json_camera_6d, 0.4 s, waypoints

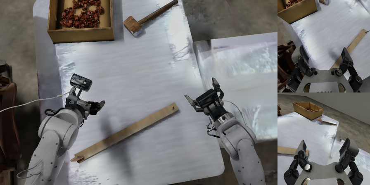R 224 -22 1086, -47 -77 44, 83 -55 -6, 112. L -182 15 1073, 24 -43 87, 94 34 -9, 113. Camera 1209, 0 -37 -93
{"right": {"position": [0.224, -0.022, 1.086], "rotation": [-0.286, -0.335, -0.898, 0.835, -0.547, -0.062], "gripper": 0.112}, "left": {"position": [-0.182, 0.015, 1.073], "rotation": [0.257, -0.834, -0.488, 0.937, 0.339, -0.088], "gripper": 0.113}}

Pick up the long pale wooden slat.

{"right": {"position": [0.205, 0.029, 1.082], "rotation": [-0.409, -0.093, -0.908, 0.652, -0.726, -0.220], "gripper": 0.096}, "left": {"position": [-0.145, 0.061, 1.102], "rotation": [0.429, -0.789, -0.440, 0.828, 0.538, -0.157], "gripper": 0.099}}
